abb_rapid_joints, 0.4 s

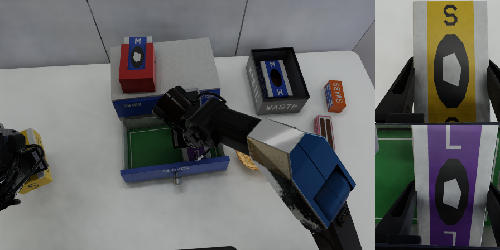R joints 45 129 -99 43 -13 38, 346 -38 52, 38 3 -92, 9 -100 0, 71. L joints -10 83 -37 6 22 -26, 289 343 106, 62 27 -74, 40 -92 0, 68. Camera 43 -8 686, 47 -2 -88, -5 -100 0
T_ROB_R: MoveAbsJ [45.0,129.4,-99.5,42.5,-12.9,37.7], vmax, fine, tool0;
T_ROB_R: g_MoveTo 70.9;
T_ROB_L: MoveAbsJ [-10.3,83.1,-37.3,6.1,22.1,-25.9], vmax, fine, tool0;
T_ROB_L: g_MoveTo 68.0;

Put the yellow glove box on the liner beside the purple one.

T_ROB_R: MoveAbsJ [45.1,128.9,-102.8,46.4,-12.8,37.2], vmax, fine, tool0;
T_ROB_R: g_MoveTo 80.6;
T_ROB_L: MoveAbsJ [-26.0,81.4,-43.9,15.6,29.6,-35.4], vmax, fine, tool0;
T_ROB_L: g_MoveTo 56.6;
